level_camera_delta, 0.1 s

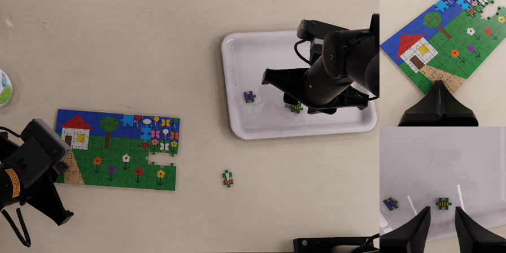R 263 800 277, -1 100 1, 97 1 -23, 33. L -129 821 159, 41 85 33, 66 -3 -75, 0. Camera 836, 9 96 28, 100 -9 0

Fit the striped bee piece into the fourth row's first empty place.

R501505498499501499499 L496504496498500502500
